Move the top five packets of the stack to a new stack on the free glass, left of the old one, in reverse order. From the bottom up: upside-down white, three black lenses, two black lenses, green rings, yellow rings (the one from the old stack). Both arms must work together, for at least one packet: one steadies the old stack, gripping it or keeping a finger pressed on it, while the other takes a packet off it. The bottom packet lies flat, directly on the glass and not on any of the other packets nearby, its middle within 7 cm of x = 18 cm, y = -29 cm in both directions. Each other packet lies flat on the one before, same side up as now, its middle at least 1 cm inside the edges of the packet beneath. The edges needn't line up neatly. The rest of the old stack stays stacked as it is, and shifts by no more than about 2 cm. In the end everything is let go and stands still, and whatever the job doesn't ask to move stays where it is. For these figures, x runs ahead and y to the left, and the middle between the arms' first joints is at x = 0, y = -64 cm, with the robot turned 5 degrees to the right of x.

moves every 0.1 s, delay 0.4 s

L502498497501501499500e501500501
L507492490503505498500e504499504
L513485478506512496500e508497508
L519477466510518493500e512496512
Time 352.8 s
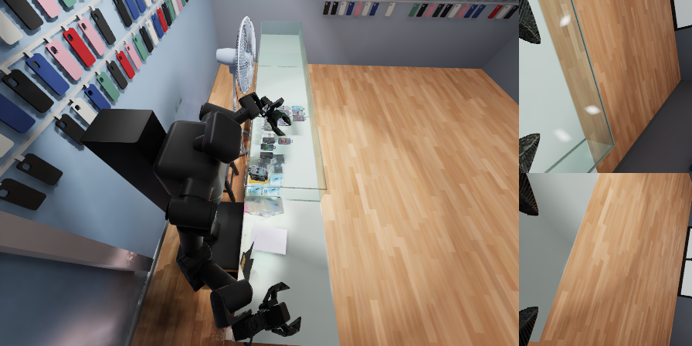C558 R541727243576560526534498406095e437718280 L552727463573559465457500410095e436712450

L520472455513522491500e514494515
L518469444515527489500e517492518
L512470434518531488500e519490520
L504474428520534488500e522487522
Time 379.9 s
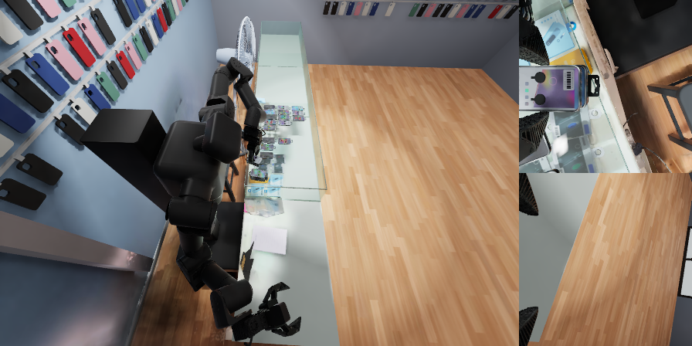C558 R541727243576560526534498406095e437718280 L493761436501600500543499590055e463644490

L497501499
L498501499
L498501499
L498501499
L497501499
L497501499
L498501500
L498501500
L498501500
L498501500
L498500500500500500523
L498499500500500500523
L499489499500498500518
L499479498500496500508
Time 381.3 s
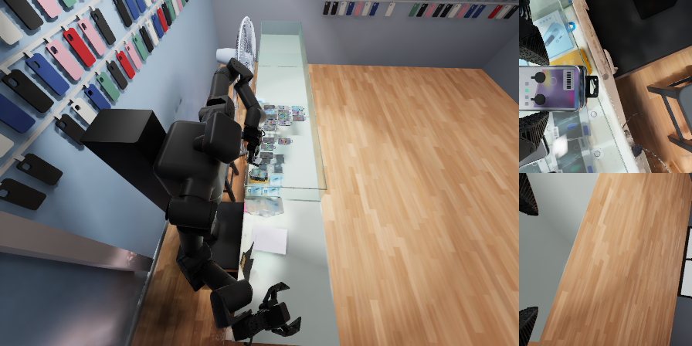C558 R541727243576560526534498406095e437718280 L493762436500600500543500590055e463645490

L506478486501496499500
L510482474501497499500
L509487470499498499500
L509493469499497499500
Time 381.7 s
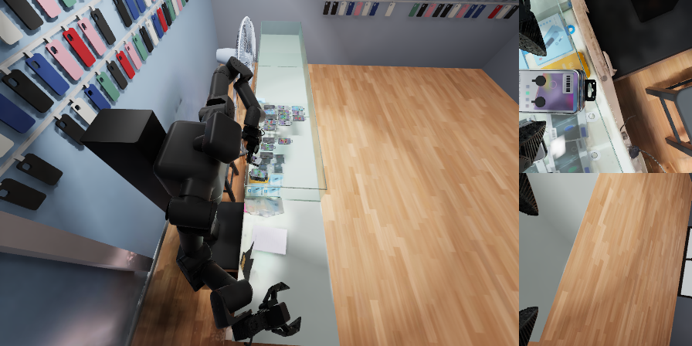C558 R541727243576560526534498406095e437718280 L492759435499600500541501591075e463644490

L510498465499497499500
L508500470498498500500
L506500478498497500500
L507500482500495499500
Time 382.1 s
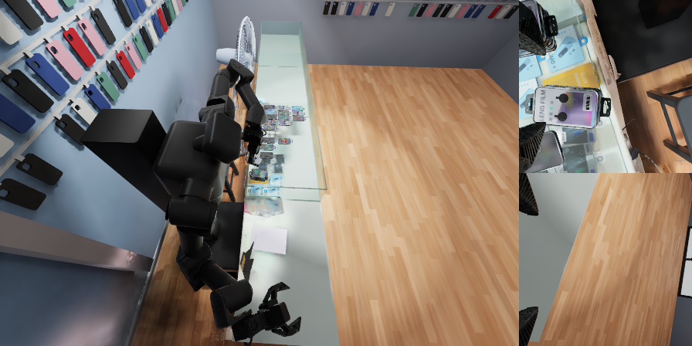C558 R541727243576560526534498406095e437718280 L494752427500600502536498593076e465649489

L505500481500495500500
L504500479499496500500
L503500488
L502501489499497500500
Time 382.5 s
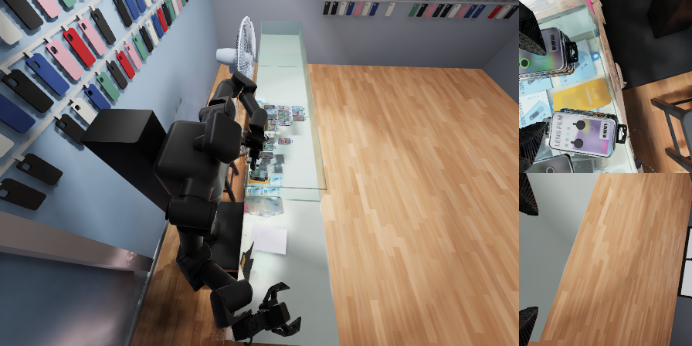C558 R541727243576560526534498406095e437718280 L497752417500600501531499595076e468662487

L502501489500496500500
L501501490
L501502492499498501500
L502503493500497500500
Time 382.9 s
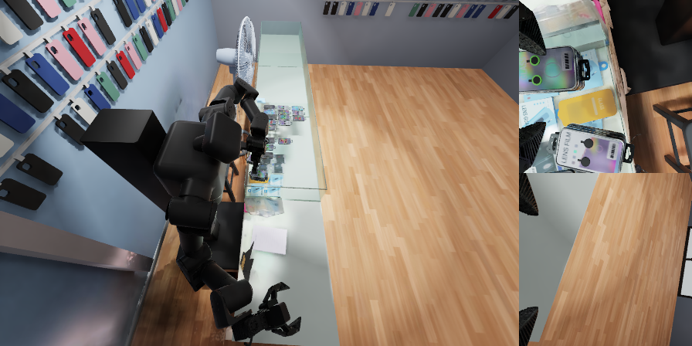C558 R541727243576560526534498406095e437718280 L499752411501600501525499597076e470671485

L501502493500497500500
L500502494
L499503496
L500505498
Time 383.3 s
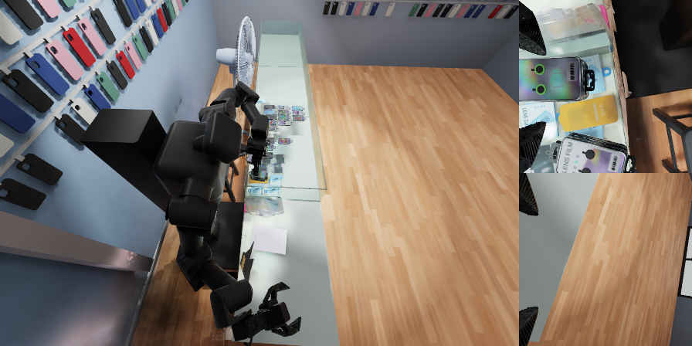C558 R541727243576560526534498406095e437718280 L500753407500600501521499598076e471675483

L500505499
L499505498
L498503498
L498501499
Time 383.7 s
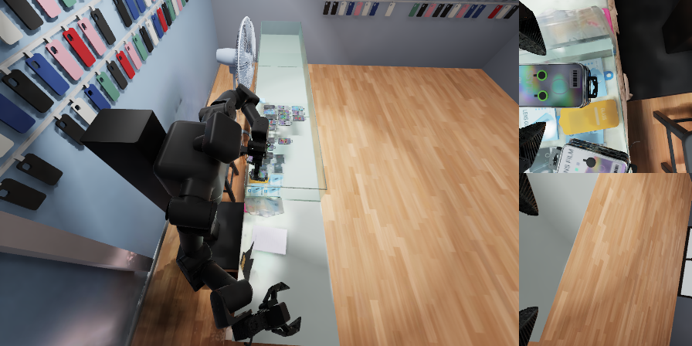C558 R541727243576560526534498406095e437718280 L500754406500600500520500598076e472677482

hold
hold
R500500500500500500460 L499501499500499500472
R500500500500500500460 L498501498500499500472
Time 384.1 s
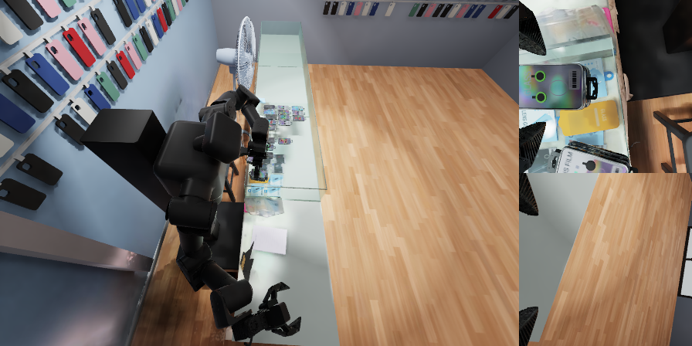C558 R541727243576560526534498406095e437718280 L500755405500600500520500598076e472678481

R500500500500500500460e493497493 L498501498500500500477
R500500500500500500460e493497493 L498500499500500500490
R498501500499500501460 L499500499500500500494
R500500500500500500460 L499501500500500501494
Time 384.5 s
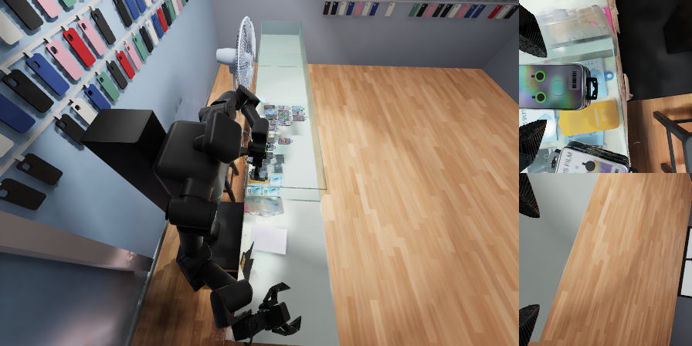C558 R541727243576560526534498406084e437718280 L500755405500600500519499598065e472678481

R500497500500500500463 L499497500500500501494
R500493500500500500477 L499493500500500500504
R500487500500500500491e494493484 L501488501
R501483499e493491480 L503485503
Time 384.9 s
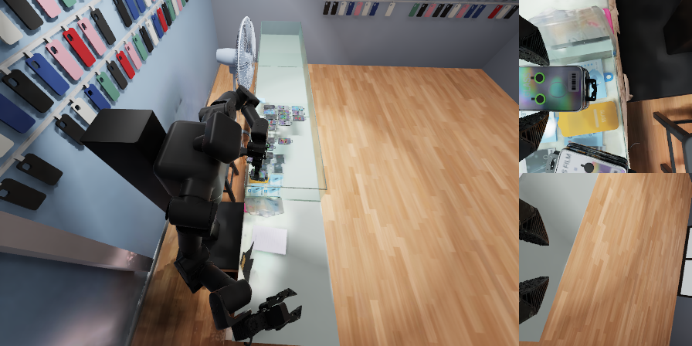C558 R541727243576560526533498406030e435717279 L500755405500600500519500598054e472678481

R499491498 L503490502
R499497499 L503496501
hold
hold
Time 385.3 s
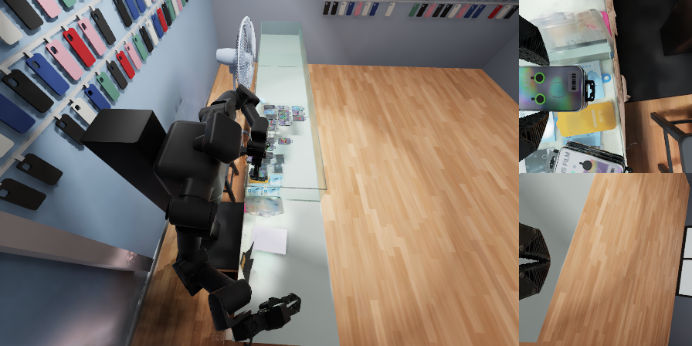C558 R541723243576559526533499406000e434716276 L499751405499600500519500598054e472677482

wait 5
L498500511500502500500
L495500521500504500500
L493500532501505500500
L491500535501505500500
L492500532501503500500
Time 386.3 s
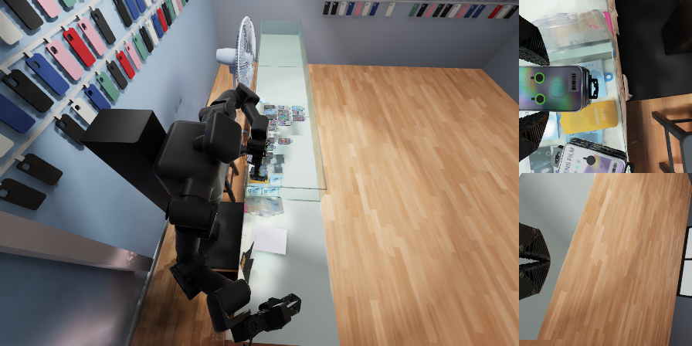C558 R541722243576560526533498406000e433715274 L499750406500600500519500598054e472674483

L491500532501503501500
L491501534501505501500
L492502530501505500500
L492503523501505501500
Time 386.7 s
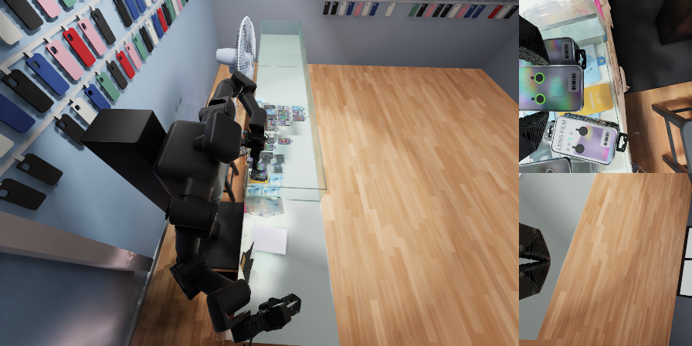C558 R541722243576560526533498406000e433715273 L497750417501600500525500597054e467659488

L492505518500505501500
L495508517500505500500
L494510514501505501500
L495511510501504501500
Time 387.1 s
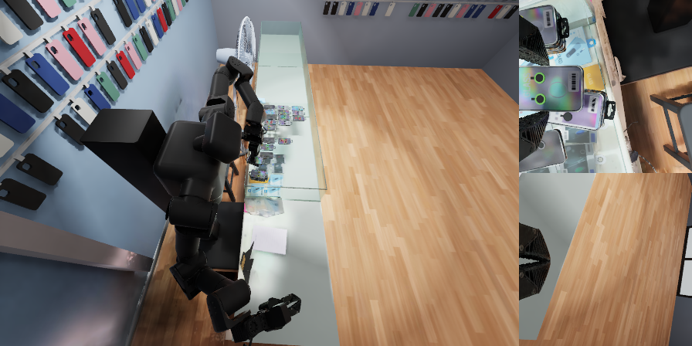C558 R541722243576560526533498406000e433715273 L495751429501600500531500595054e463643489

L496508504
L495508501499502501500
L496509500499503501500
L496508500500503502500
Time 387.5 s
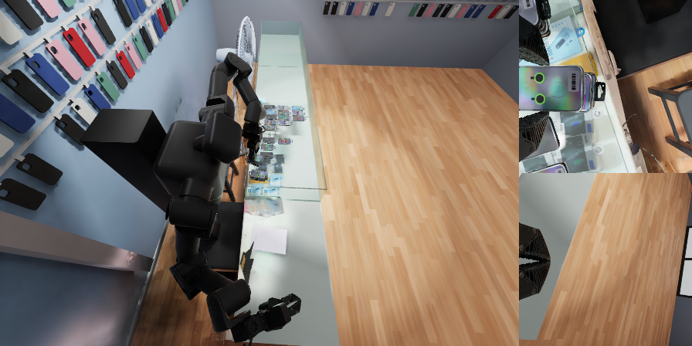C558 R541722243576560526533498406000e433715273 L494754435501600501538499592054e462639489

L496506499
L498505500
L498506500
L498507499
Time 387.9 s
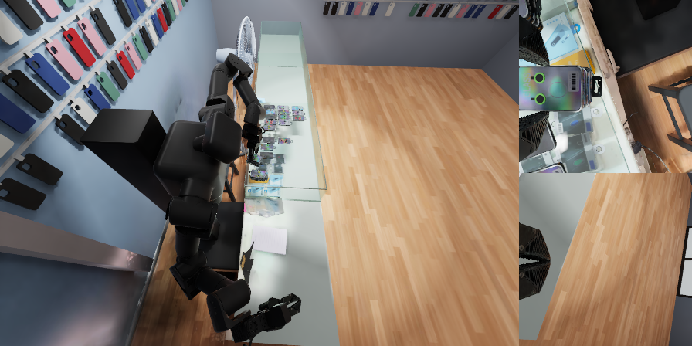C558 R541722243576560526533498406000e433715273 L493756436501600501541499591054e462640489

L498506498
L498504499
L497502500
L497502500
